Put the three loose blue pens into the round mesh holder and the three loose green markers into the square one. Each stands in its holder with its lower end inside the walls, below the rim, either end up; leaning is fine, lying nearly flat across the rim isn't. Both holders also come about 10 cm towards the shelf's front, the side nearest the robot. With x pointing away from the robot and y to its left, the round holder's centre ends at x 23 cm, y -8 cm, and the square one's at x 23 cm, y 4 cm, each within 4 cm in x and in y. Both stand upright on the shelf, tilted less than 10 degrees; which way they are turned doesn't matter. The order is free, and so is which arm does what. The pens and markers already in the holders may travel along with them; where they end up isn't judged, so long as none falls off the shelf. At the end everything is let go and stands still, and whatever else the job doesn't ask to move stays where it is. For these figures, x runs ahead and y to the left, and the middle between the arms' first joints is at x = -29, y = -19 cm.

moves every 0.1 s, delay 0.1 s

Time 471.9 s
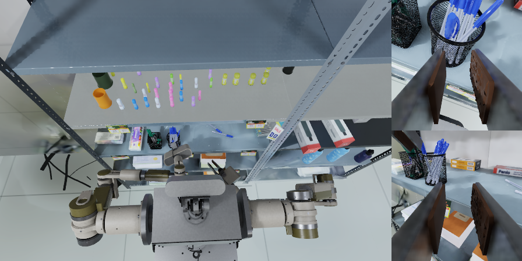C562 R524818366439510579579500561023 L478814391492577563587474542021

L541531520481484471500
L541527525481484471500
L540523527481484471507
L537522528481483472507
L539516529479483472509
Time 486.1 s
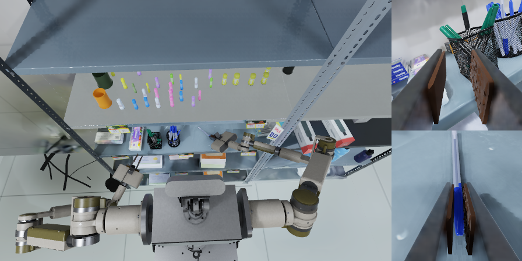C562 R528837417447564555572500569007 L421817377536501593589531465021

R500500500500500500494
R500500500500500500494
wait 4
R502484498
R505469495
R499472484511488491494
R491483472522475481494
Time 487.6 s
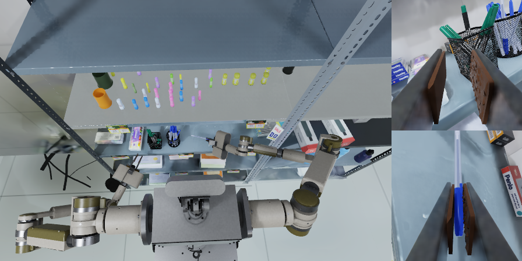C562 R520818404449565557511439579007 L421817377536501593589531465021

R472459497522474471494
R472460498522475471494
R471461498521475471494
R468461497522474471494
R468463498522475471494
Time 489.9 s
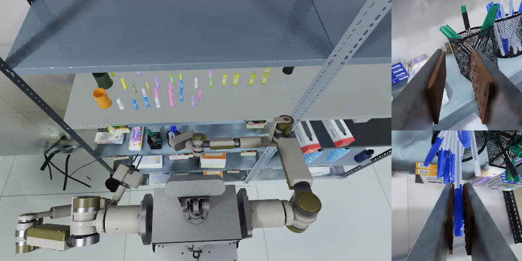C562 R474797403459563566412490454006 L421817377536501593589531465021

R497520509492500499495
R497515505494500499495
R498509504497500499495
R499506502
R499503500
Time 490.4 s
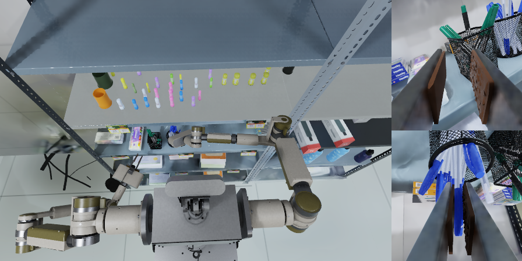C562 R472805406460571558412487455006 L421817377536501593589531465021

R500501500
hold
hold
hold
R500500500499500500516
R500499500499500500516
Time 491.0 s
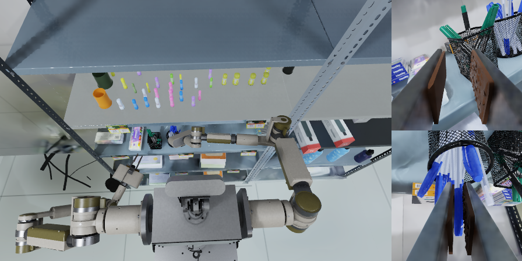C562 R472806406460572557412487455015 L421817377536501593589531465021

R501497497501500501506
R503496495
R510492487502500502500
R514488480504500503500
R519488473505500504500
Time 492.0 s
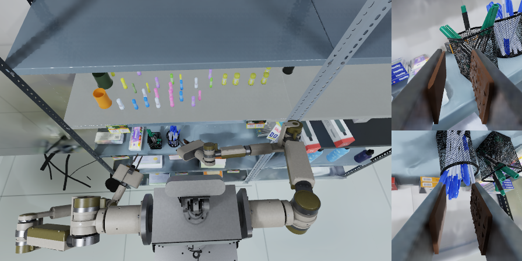C562 R483798388454562564413484453021 L421817377536501593589531465021

hold
hold
hold
hold
hold
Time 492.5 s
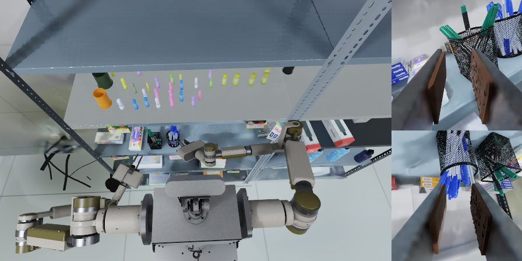C562 R484798388454562564413484453021 L421817377536501593589531465021

hold
hold
hold
hold
hold
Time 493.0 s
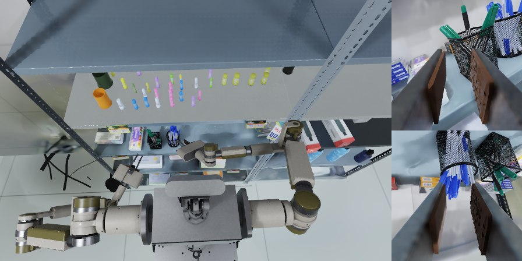C562 R484798388454562564413484453021 L421817377536501593589531465021

hold
hold
hold
hold
hold
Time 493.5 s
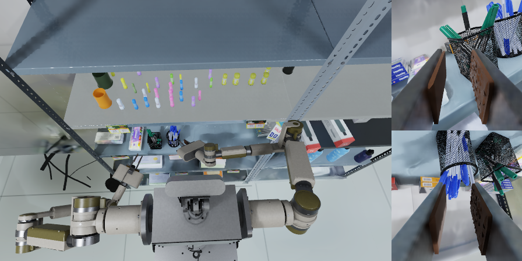C562 R484798388454562564413484453021 L421817377536501593589531465021

done
